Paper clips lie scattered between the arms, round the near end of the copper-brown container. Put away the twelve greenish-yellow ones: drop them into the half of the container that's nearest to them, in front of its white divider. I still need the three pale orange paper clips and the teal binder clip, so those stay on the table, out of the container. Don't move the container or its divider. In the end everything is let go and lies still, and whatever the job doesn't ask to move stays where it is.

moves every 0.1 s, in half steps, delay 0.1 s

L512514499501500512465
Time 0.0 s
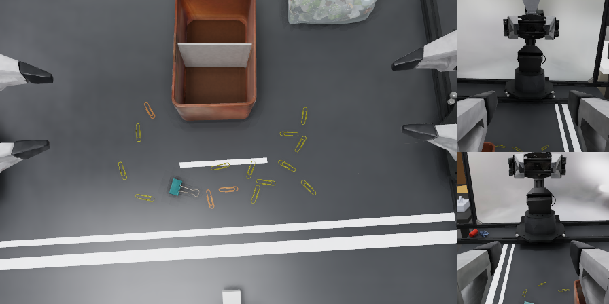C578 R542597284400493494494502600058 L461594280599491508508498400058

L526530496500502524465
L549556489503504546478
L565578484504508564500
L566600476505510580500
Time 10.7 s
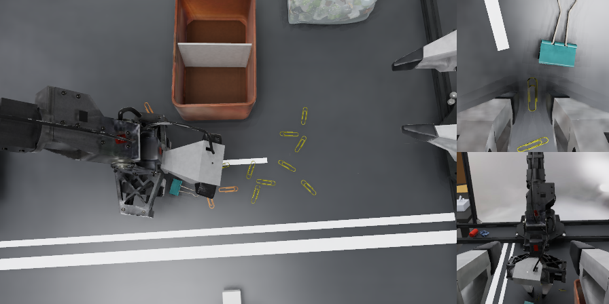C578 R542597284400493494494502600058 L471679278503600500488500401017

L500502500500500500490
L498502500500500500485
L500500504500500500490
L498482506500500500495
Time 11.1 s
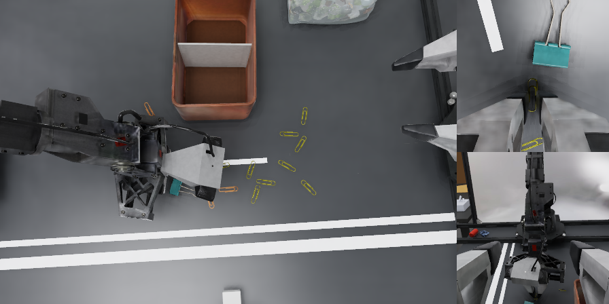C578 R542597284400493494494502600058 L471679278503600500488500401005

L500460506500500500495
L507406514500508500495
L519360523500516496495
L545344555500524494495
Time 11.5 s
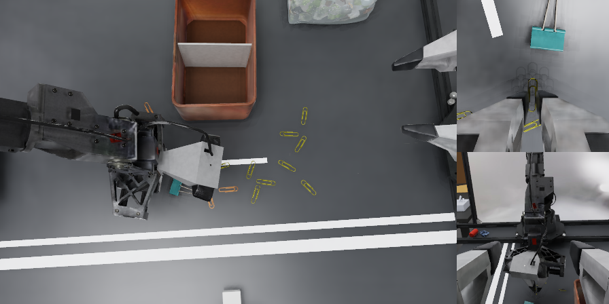C578 R542597284400493494494502600058 L471665279500600499481499402005

L559350582500528494495
L577384615500530494495
L588410634500532494495
L589466638500528496495
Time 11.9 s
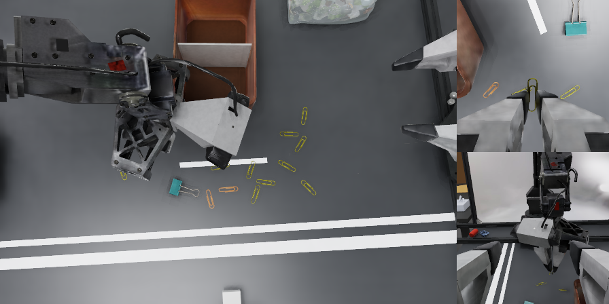C578 R542597284400493494494502600058 L481649295502600499463499407005

L584504632502526498495
L562552596500520498495
L544578565502516496495
L526568534500510494495
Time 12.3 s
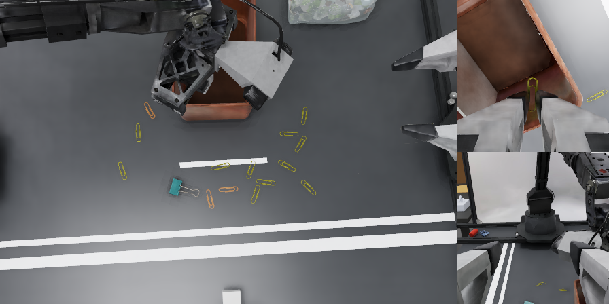C578 R542597284400493494494502600058 L492659313501600499450499414005

L519546517500504494495
L509518511
L503502510
L501494508
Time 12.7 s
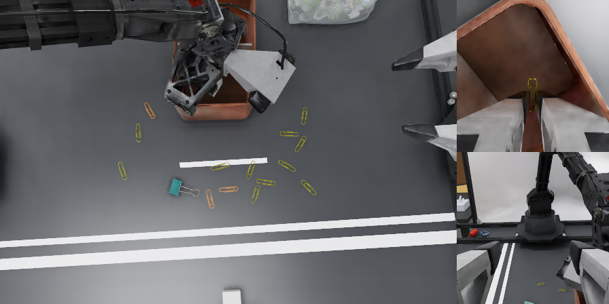C578 R542597284400493494494502600058 L494664313502600499449500414005

L501492508
L501492508
L499490508
L500492506
L502492504
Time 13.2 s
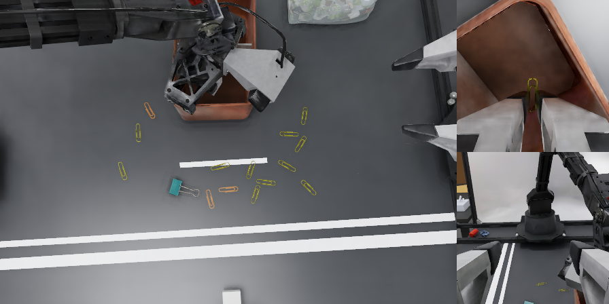C578 R542597284400493494494502600058 L494664314502600499449500414005

L502492502
L502492500
L502494500
L502492500
L504494500
L504492500
L502494500
L502494500
L502496500
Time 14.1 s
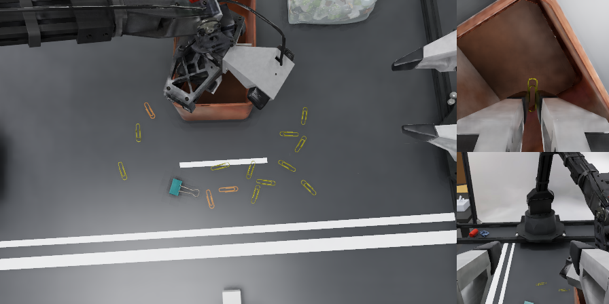C578 R542597284400493494494502600058 L494664314502600499449500414005

hold
hold
hold
L500478500500502500514
L500456498500502500508
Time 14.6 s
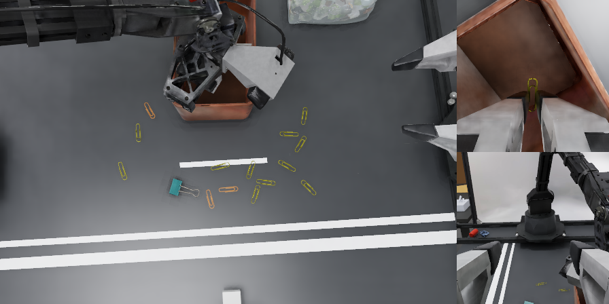C578 R542597284400493494494502600058 L494662314502600499449500414011

L483420483500514500505
L468392468502524498500
L432418436502536500509
L402464408500546502509
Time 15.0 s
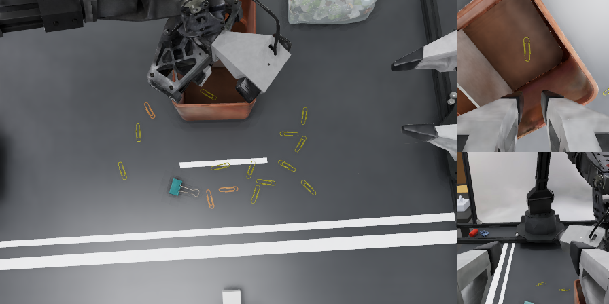C578 R542597284400493494494502600058 L486646309504600500436502423019

L389524389500554504506
L387560389500558504500
L390598399500556506500
L394618405500554506500
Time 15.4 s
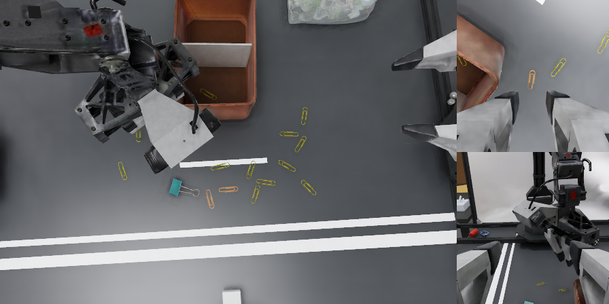C578 R542597284400493494494502600058 L471651292505600499416503445022

L413624426500542506500
L428622439500532504500
L452598465500516504500
L465580480499508508500
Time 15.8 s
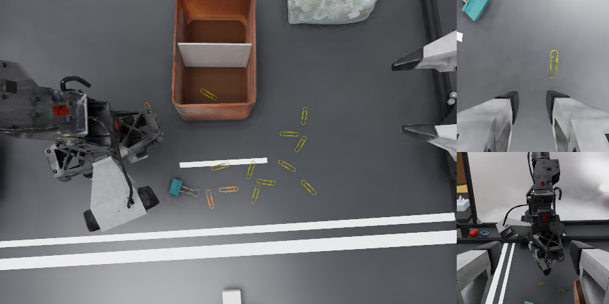C578 R542597284400493494494502600058 L461669281507600499407506464022

L477554490499502510500
L478538495499502510500
L480528495499502510500
L480524493499502510500
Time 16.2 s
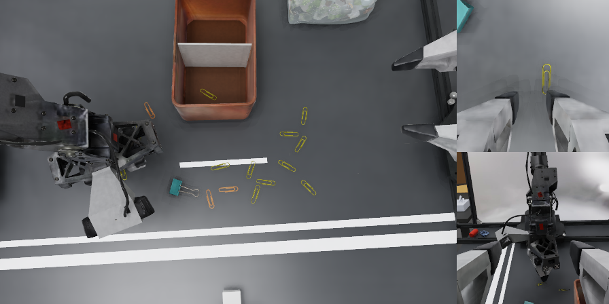C578 R542597284400493494494502600058 L461672281507600499407506464022

L478526493499502510500
L478526493499502510500
L484518495499500508500
L492510497
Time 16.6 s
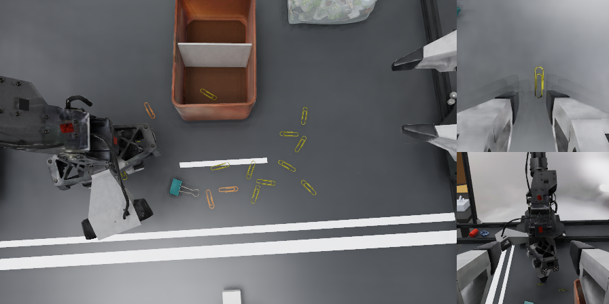C578 R542597284400493494494502600058 L459674280503600498406503465022

L494504500
L498502500
hold
hold
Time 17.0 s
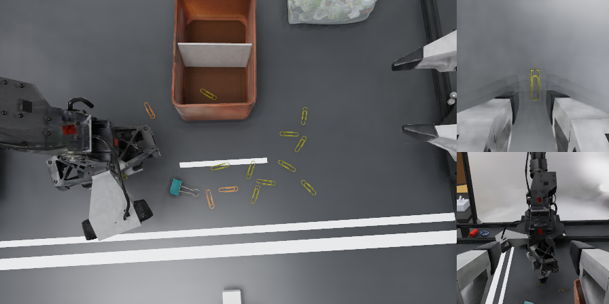C578 R542597284400493494494502600058 L458675280502600498406502465022

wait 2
L498512500
L494522498
L494524496
L498520498
L500514500
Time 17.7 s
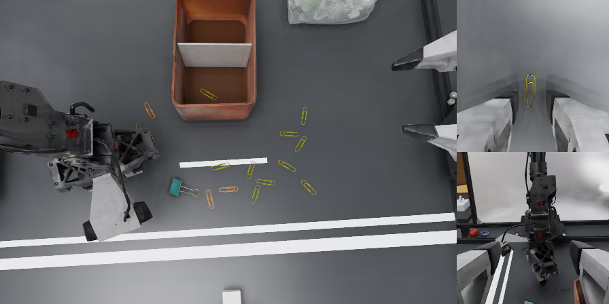C578 R542597284400493494494502600058 L458679280502600498406501465022

L500508500
L500504500500498500495
L500504500500498500495
L500504500500500500487
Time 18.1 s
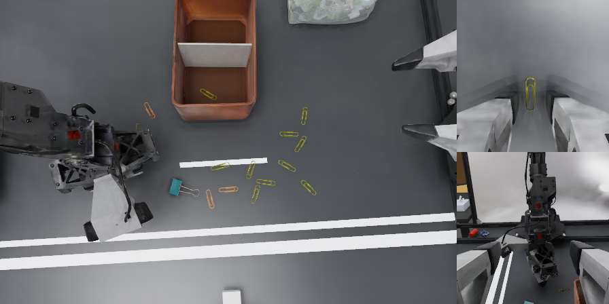C578 R542597284400493494494502600058 L457679280502600498407501464017

L500504500500500500489
L500504500500500500486
L500500500500500498492
L500480500500500498495
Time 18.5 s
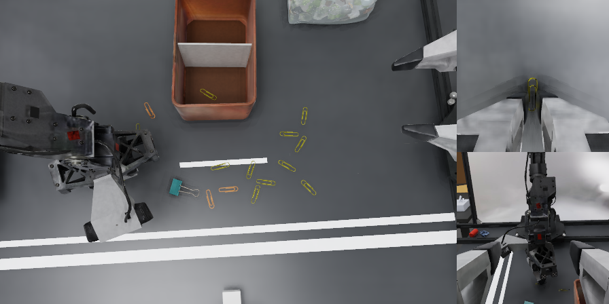C578 R542597284400493494494502600058 L457679280502600498407501464005

L502462502500500500495
L523418518500502498495
L544386535
L572372559500504494495
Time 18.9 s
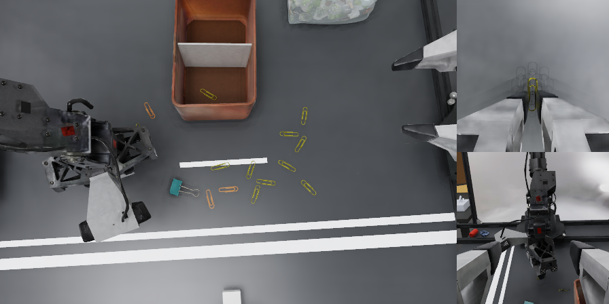C578 R542597284400493494494502600058 L460667282500600498406499466005

L589372578500506494495
L600386591500506494495
L606402595500506496495
L612430601500506498495
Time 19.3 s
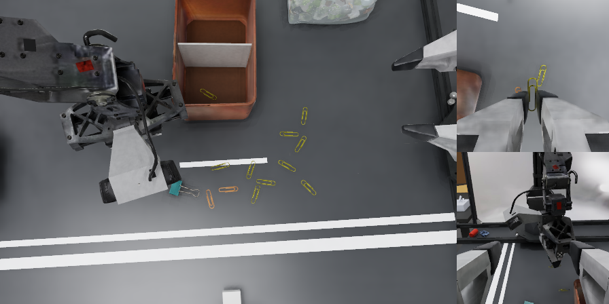C578 R542597284400493494494502600058 L477649296500600498404500471005

L617450608502506496495
L606504599502504496495
L593544588502504494495
L562576560500504496495
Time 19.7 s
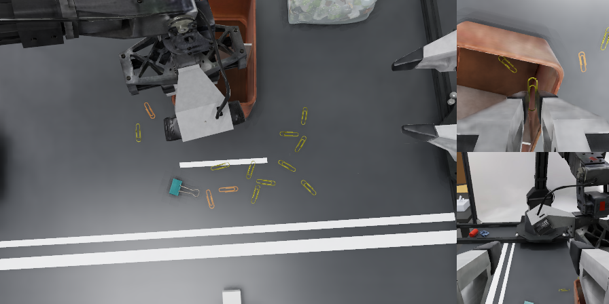C578 R542597284400493494494502600058 L493654310499600498403499474005

L539586541502504494495
L523562523502502494495
L515538515502502494495
L505516510
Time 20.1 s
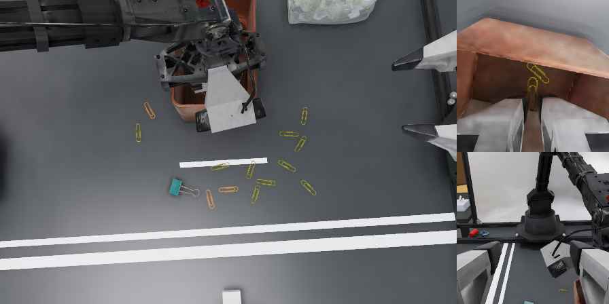C578 R542597284400493494494502600058 L496665313500600498403500476005

L501502512
L501492512
L501490510
L501488512
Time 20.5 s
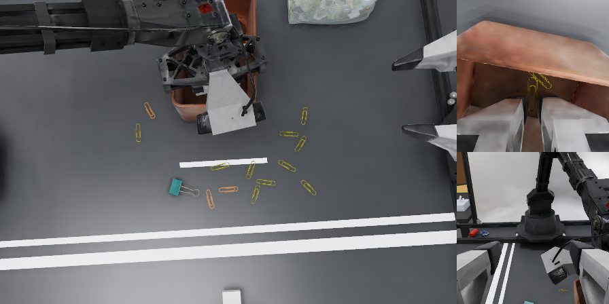C578 R542597284400493494494502600058 L497667313500600498403500476005

L501490510
L502492506
L502492504
L502492500
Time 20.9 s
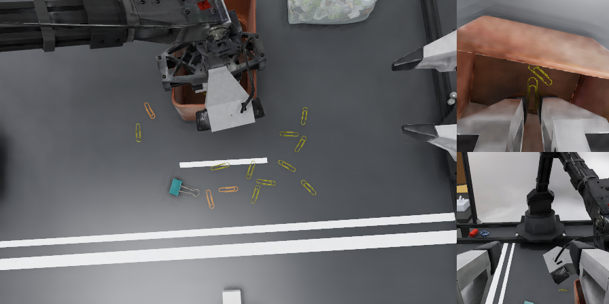C578 R542597284400493494494502600058 L496667314501600498403500476005

L502492500
L502492500
L500492500
L502494500
L502496500
hold
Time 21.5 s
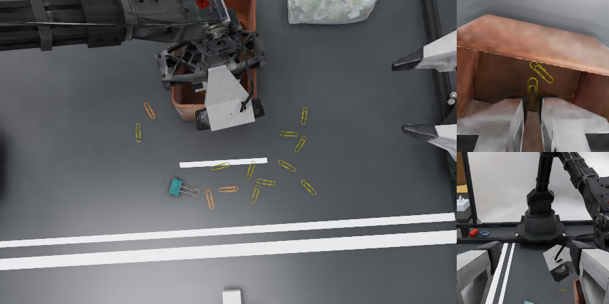C578 R542597284400493494494502600058 L497666314501600499403501476005

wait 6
L500480500500500500514
L498460500500500500508
L485412491506504500505
L471378484512510501500
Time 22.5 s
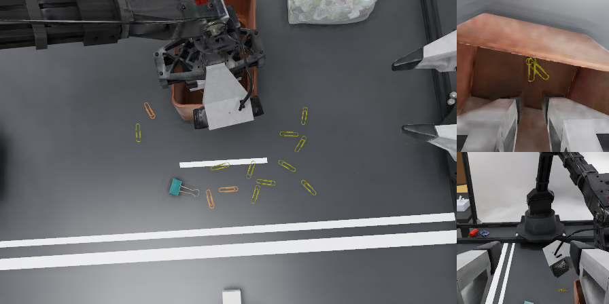C578 R542597284400493494494502600058 L495660314500600499403500476014

L434396460518516501509
L404436438522522501509
L387500417526526504506
L382542406528526506500
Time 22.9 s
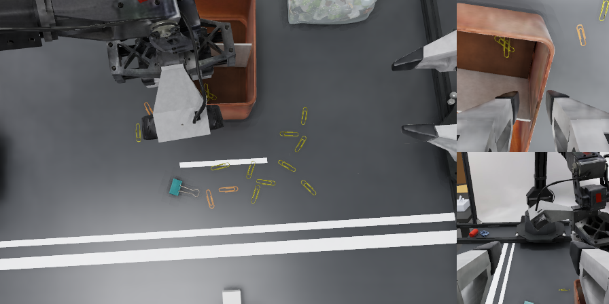C578 R542597284400493494494502600058 L478646304501599514401502488022

L401588415526526506500
L422612429524526504500
L454624475518520503500
L475622510514514503500
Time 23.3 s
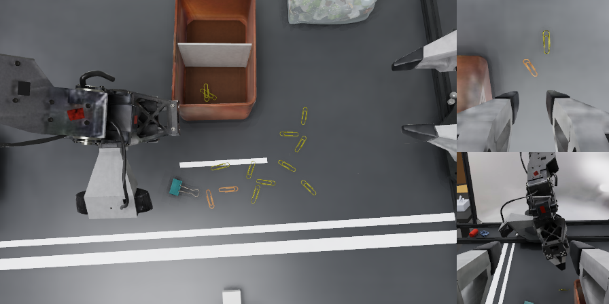C578 R542597284400493494494502600058 L467660293504597525400503501022

L486600525508508505500
L491578521504504506500
L489550513502500506500
L490532505502498506500
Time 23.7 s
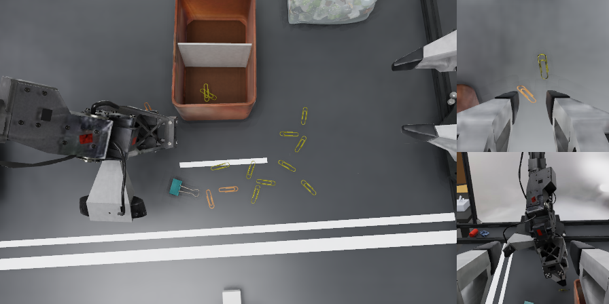C578 R542597284400493494494502600058 L467671297505596529400504504022

L490524501502498506500
L488522499499500508500
L490520499499500508500
L490520499500500506500
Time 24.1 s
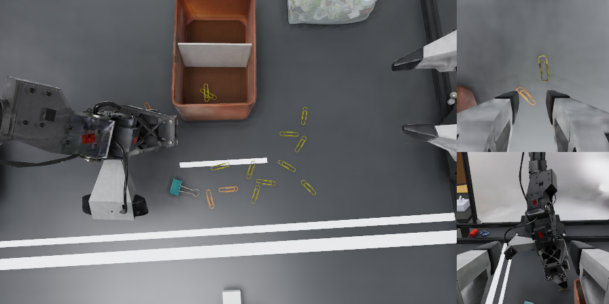C578 R542597284400493494494502600058 L466673297504596529400503504022

L492516499
L494510500
L498504500
hold
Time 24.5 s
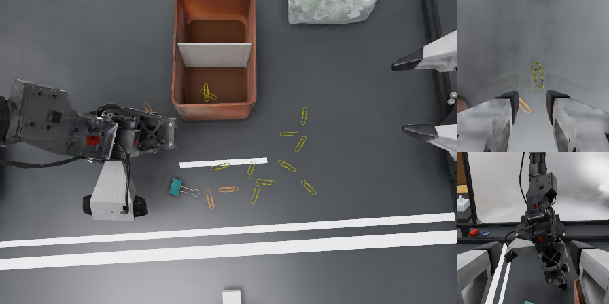C578 R542597284400493494494502600058 L465674297503596529400502504022

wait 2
L494508502500498502500
L488516505500496502500
L488520503
L494520506
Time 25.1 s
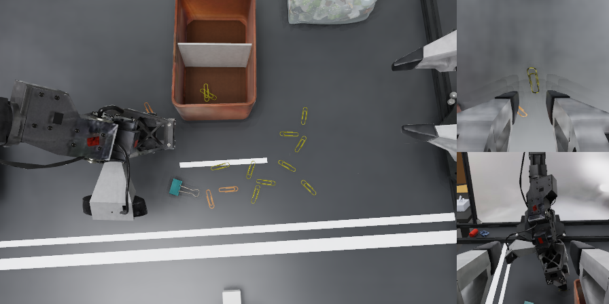C578 R542597284400493494494502600058 L464676297501596529400501503022

L498518502
L498516502
L500510500
L500506502
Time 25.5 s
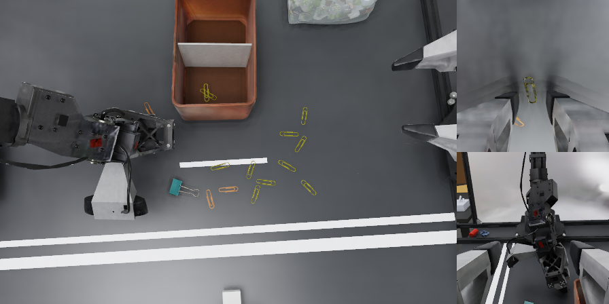C578 R542597284400493494494502600058 L464678297501596529400501502022

L498506502500500500495
L498504500500500500495
L502504500500500498487
L498504500500498500490
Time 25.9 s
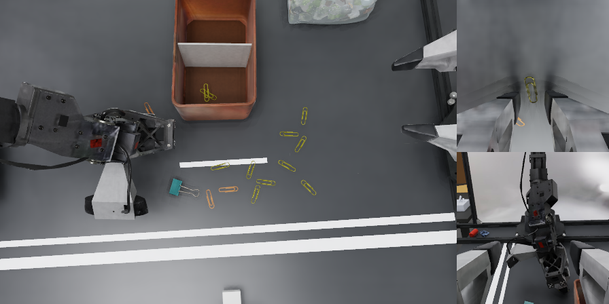C578 R542597284400493494494502600058 L464678298502596529400501502014

L498504498500500500486
L500502498500500500491
L495484492498500500495
L491466487498500500495
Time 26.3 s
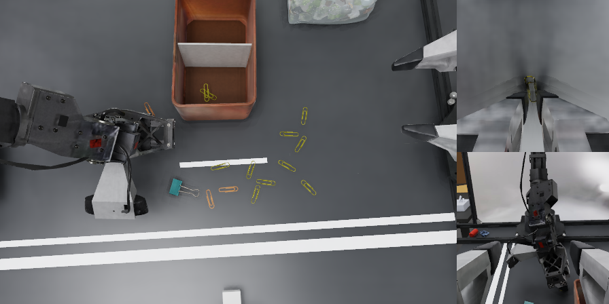C578 R542597284400493494494502600058 L463678298501596529400501502006

L489440477496498500495
L492420469496498498495
L515398487490494497495
L542378509486490497495
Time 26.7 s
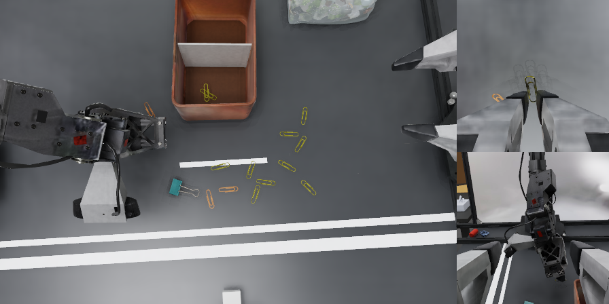C578 R542597284400493494494502600058 L461669295499597526400499500006

L572370539480482495495
L586370560476478492495
L608400569474476492495
L622432572474476492495
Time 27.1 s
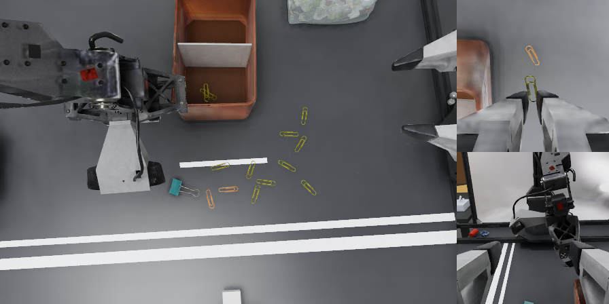C578 R542597284400493494494502600058 L477649305498599511401500486006

L618488562478480493495
L611526555481484491495
L578560535484490493495
L551576521488492493495
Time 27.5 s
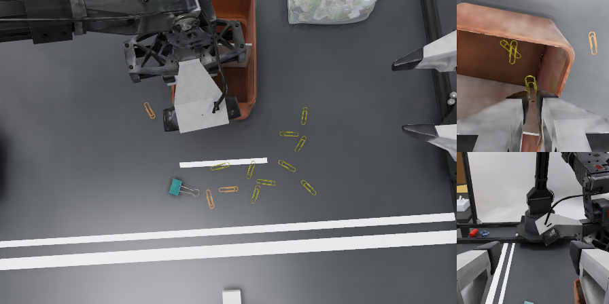C578 R542597284400493494494502600058 L491658314498600500403498476006

L529554510494496494495
L522530503499500492495
L514504501500502494495
L508494501
